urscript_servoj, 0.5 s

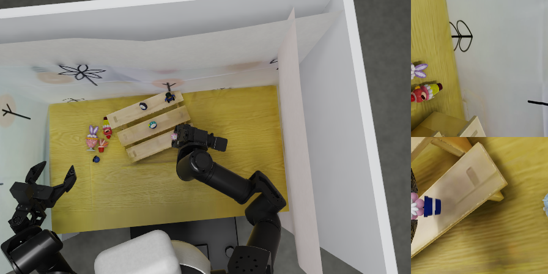R joints -32 -23 49 -110 -149 -73 -70, 440 -50 102, 16 37 -91, -95 30 -5, 27. L joints 19 9 30 -154 -13 74 -54, 375 340 236, 79 -21 -58, -24 -97 2, 92. Camera 273 -161 1349, 12 -1 -99, -10 -99 -1
servoj([-0.5608, -0.4094, 0.8590, -1.9279, -2.6002, -1.2679, -1.2303]) # right
rq_move(181) # right
servoj([0.3379, 0.1546, 0.5174, -2.6884, -0.2242, 1.2981, -0.9473]) # left
rq_move(0) # left

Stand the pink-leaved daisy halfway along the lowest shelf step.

servoj([-0.1304, -0.3323, 0.4959, -2.0537, -2.7567, -0.9078, -0.9236]) # right
rq_move(255) # right
